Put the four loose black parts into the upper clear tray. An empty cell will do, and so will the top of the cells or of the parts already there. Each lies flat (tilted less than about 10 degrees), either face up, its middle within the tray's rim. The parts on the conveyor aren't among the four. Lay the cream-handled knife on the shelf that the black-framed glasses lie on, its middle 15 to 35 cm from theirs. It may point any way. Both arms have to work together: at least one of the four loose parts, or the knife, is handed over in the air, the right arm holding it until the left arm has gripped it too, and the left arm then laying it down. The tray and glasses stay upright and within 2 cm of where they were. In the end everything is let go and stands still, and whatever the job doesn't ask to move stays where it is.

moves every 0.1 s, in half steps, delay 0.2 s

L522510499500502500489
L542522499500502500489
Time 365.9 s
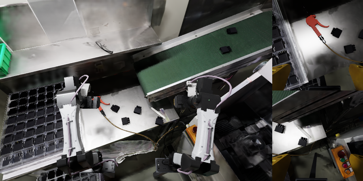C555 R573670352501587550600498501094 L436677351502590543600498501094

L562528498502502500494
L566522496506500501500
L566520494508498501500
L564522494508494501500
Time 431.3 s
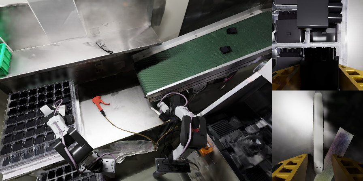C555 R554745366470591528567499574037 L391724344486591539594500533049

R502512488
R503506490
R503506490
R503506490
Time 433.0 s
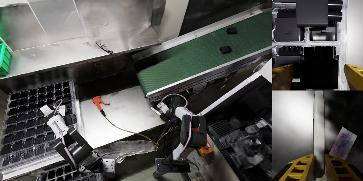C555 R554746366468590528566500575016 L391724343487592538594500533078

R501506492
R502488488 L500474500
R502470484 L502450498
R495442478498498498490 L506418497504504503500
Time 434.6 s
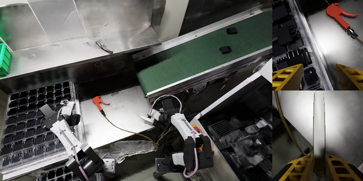C555 R532729345458589516535500594016 L410704343502582557599506488051

R409444485516458514490 L585498503520558495500
R406438508516458516490 L585496505521556493500
R403434526516458518490 L585494503521556493500
R404438538514458518490 L585494501521556491500
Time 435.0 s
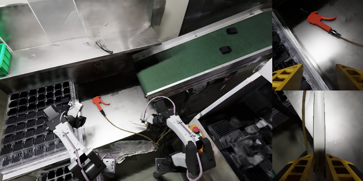C555 R520726339452587508515498599016 L421703344518577562593507464051

R407442542512458519490 L585494501521556489500
R405440546512460519490 L583494502521554487500
R405440546512458519490 L583494502521554487500
R405440546512458519490 L581496502520554483500
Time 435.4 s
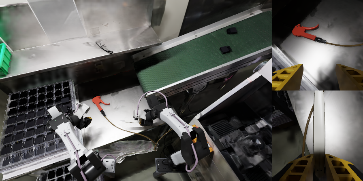C555 R507721346447585499494498600016 L433701344538570561579509440051

R407442544513460521490 L579498500518552482500
R427450531512468519490 L557500501514538484500
R435452526510472517490 L551496502512534486500
R439452524510474517490 L548498500510532487500
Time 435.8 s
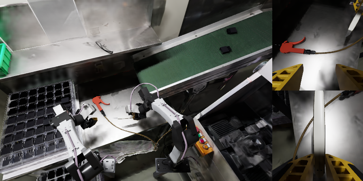C555 R497718352444582491479496598016 L442700345553563556566510425051

R437454526510474517490 L546496500508530485500
R444458519508476515490 L538494501508526487500
R450460516508480515490 L535492504509522489500
R454460516510482515490 L531490504509520489500
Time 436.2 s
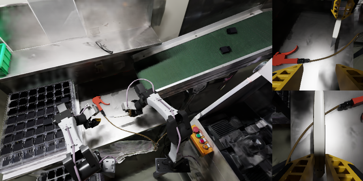C555 R491716355443581485469496595016 L448701344564560549556509417051

R457462513510484513490 L529488504509518489500
R457462512508486513490 L525488505509518489500
R459464509508486513490 L525488505509516489500
R459466509508486513490 L523486507509516491500
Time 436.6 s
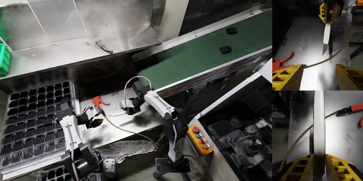C555 R488714357443580483464495593016 L452701344569557545549509413051

R465466509507488511490 L521486505507514491500
R469468506505490511490 L515488506505510491500
R472470504505492511490 L509488507505506493500
R474470501507494509490 L507488505505504493500
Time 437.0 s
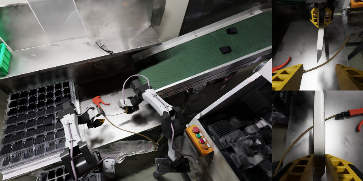C555 R486713358442579481461494592016 L454701344573555541544509411051

R476472501507494509490 L507488505503504494500
R476472501507494509490 L507488505503504494500
R480476501505496507490 L505492505503502496500
R488484502503498506490 L504496503
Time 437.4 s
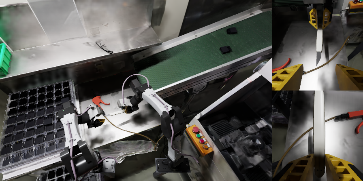C555 R484712358441578481460492591016 L455700344574554541543510410051

R494492501
hold
hold
hold
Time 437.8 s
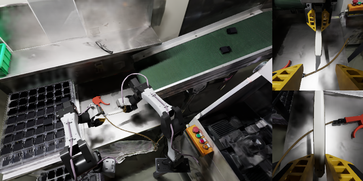C555 R483710358439577481459490591016 L455699345575552541543510410051

L515510510500500500495
L531518520498500500495
L540526517494498497500
L541530505485494494500
L534528500485492494500
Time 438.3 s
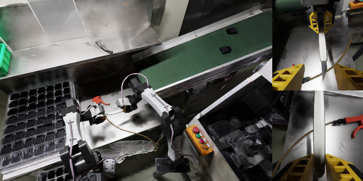C555 R483710358439577481459490591016 L460701350575551541539516409046

L526526499485492496500
L518526496486492498500
L513526494488492500500
L511526495490492501500
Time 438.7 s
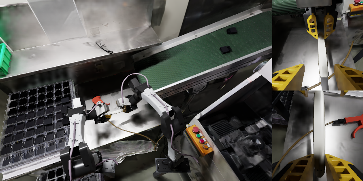C555 R483710358439577481459490591016 L464703351576550541540513409046

L509526495490494501500
L510526497490494501500
L508526497492494503500
L503524494490494503500
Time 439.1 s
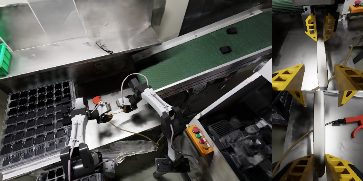C555 R483710358439577481459490591016 L467704352577550541540512409046

L497520490490494503500
L495518493493494505500
L495518493495494505500
L495518491495494505460
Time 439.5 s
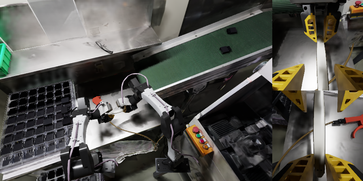C555 R483710358439577481459490591016 L468705353577550540541511409046

L497512492497496504460
L498506496498498502476
L498504498498498502486
L498504500498498502486
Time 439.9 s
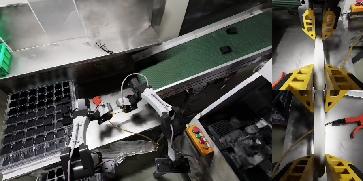C555 R483710359439577481459489590016 L467706352576552540542509410015

L498504500498498502486
L498504500
L498504500
L498504500
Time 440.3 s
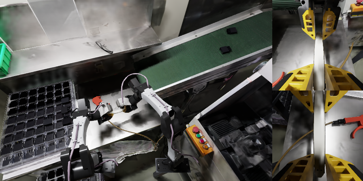C555 R483710359439577481459489590016 L467706351575552541542509410015

L498504500
L498504500
L498504500
L498504500
L498504500
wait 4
R502500500500500500530
R502500500500500500530
R502500500500500500522
L506488501505504495490
L508486501505504493490
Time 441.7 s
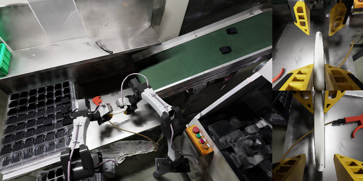C555 R483710359439577481459490591044 L466709351572556541544509411015

L506486501505504493490
L506488501505504493490
L506488501503504496490
R512484502 L506492501503504496490
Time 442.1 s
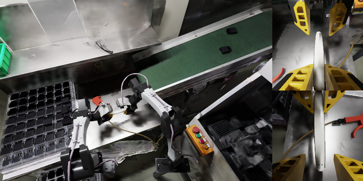C555 R483710359439577481459490591044 L467708351573554541543509410015

R523470507 L502494502
R534448516504496503500 L481480494
R542432529509498505500 L462468487502498500490
R540436529509498507500 L449442498508492497490
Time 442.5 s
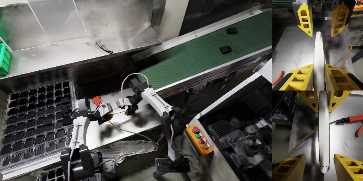C555 R486707357441578478459494591044 L467707350575552539542507410015

R532448526509498507500 L447424515515488494490
R525464521507496505500 L454426518513488492490
R518472518504496503500 L461426523511484489490
R516478518 L463422529510480487490
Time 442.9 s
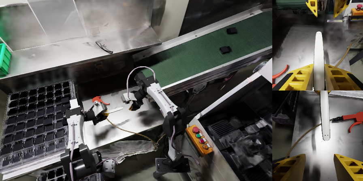C555 R492697360440578480459492591044 L459698350574549545549506413015

R515486520 L464416531510476483490
R510502519 L464412531505472479490
R504512518 L464408533505470477490
R500516512 L468408530505470475490
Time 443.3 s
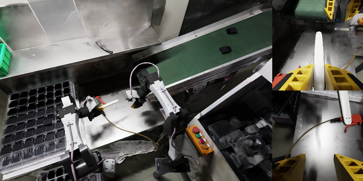C555 R495691361439577481458489590044 L453687355572541556558508419015

R500516512 L469406526505470475490
R500516512 L471404524503470473490
R500516512 L469404522503470473490
R499512510 L469406522500468472490
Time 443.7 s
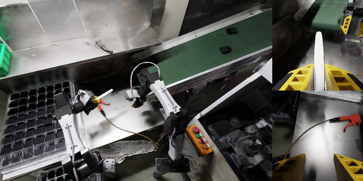C555 R495692361439577481458489590044 L447675362566530569570510429015

R499506506 L467408522500468472490
L467410522500468472490
L461410525501464474490
L457412528503460473490
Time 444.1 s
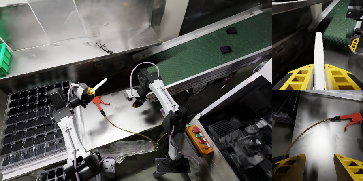C555 R495694362440577480458490590044 L443661367560518578578508438015

L453412530503458477490
L448416535501456480490
L443418542502452484490
L446438537500458488490
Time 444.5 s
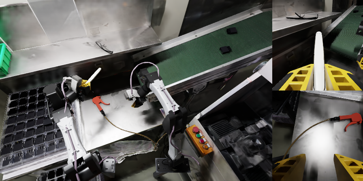C555 R495693362439577480458490590044 L438649372550509586587503450015

L439452546497454490490
L432452553495450495490
L425450560492442499490
L417454561490438501490
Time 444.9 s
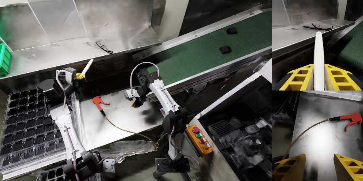C555 R495693362439577480458490590044 L432641378535508593594499465015

L413458561486434504490
L409464560484432504490
L407466558484432504490
L406468554484432504490
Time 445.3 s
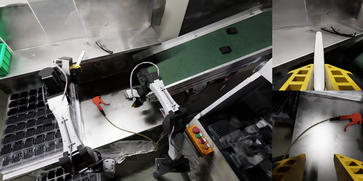C555 R495693362439577480458490590044 L423636388513518598599498487015

L406476556486434502490
L407484558486436500490
L413500557488444500490
L422510552492452499490
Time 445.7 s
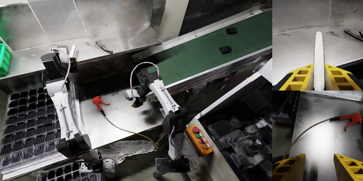C555 R495693362439577480458490590044 L413633398488528595599499512015

L440510534496462499490
L455512524498470500490
L466508518500476500490
L472508518502480502490
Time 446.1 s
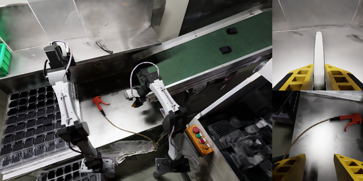C555 R495693362439577480458490590044 L405637407475534591596500527015

L474508517502482502490
L475508513502484500490
L477514513500486500490
L477516513500486500490
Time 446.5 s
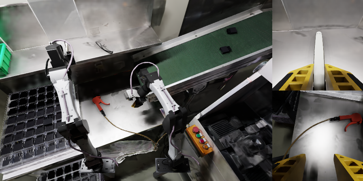C555 R495693362439577480458490590044 L403638409471533590595500530015

L479518513498488500490
L479524513498488498490
L480528515496488499490
L481526510496488499490
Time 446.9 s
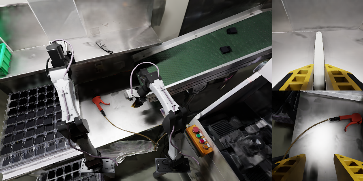C555 R495693362439577480458490590044 L402638411471531590595500531015

L483522506496488499490
L482518504496488499490
L482516504498488498490
L482516504498488498490
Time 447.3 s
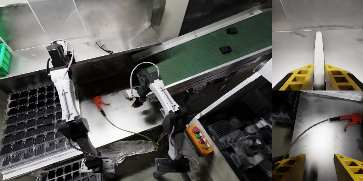C555 R495693362439577480458490590044 L402639412471532590595500531015

L484516502498488500490
L486516502496490501490
L490512501496492501490
L494510501498494498490
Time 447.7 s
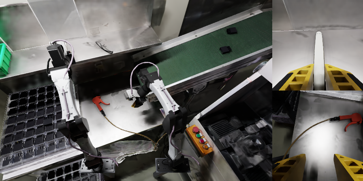C555 R495693362439577480458490590044 L401640412468531589594500534015

L494510501
L496510501
L498510500
L498508502
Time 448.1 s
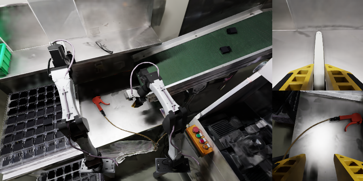C555 R495693362439577480458490590044 L400640412466531589593500536015

L498508502
L500508502
L500508502
L498508502
L500508502
L500508502
L500508502
L500506502
L500508502
L500506502
L500506502
L500506502
L500506500498502500526
L500506500498502500526
L500504502498502500519
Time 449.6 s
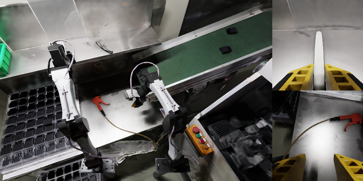C555 R495693362439577480458490590044 L400641412466532588593500536020

L502504502
L502504502
L504502501
L504504501
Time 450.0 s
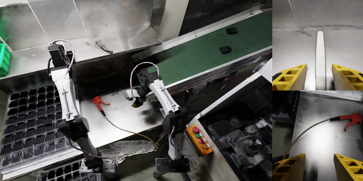C555 R495693362439577480458490590044 L399641412465532588593500537039

L504502501
L509486489
L513468474
L522456453
L525446442504504503500
L523444447508504503500
L526442438509504505500
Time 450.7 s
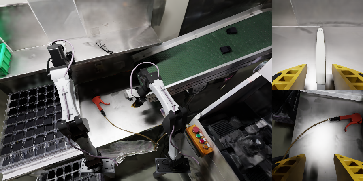C555 R495693362439577480458490590044 L400641409465536586593500537039

L528442438511504505500
L528440436513504504500
L527436440515504506500
L525434446515504506500
